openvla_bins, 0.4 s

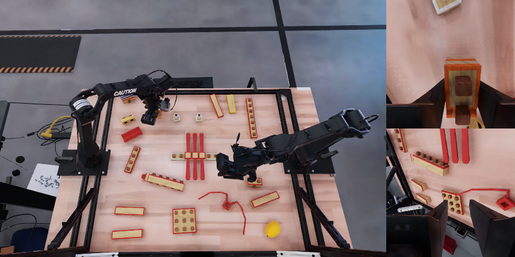R 112 178 858, -61 48 63, 79 36 49, 25. L -185 -72 1105, -1 41 91, -23 89 -40, 31. Camera 1024, 0 -42 -91

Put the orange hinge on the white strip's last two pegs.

128 128 128 128 128 128 79 146 156 111 127 124 119 0
